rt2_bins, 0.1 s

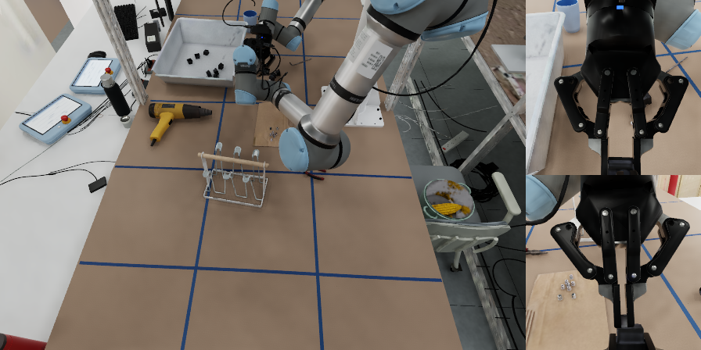R 439 -42 146, 17 81 -56, 98 -20 0, 27. L 439 -16 164, -10 -69 -72, -98 18 -3, 8. Camera 377 1111 1000, 2 -57 -82, -100 -3 0

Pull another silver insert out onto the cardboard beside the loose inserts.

0 128 128 128 128 128 128 255 128 129 129 128 129 128 255
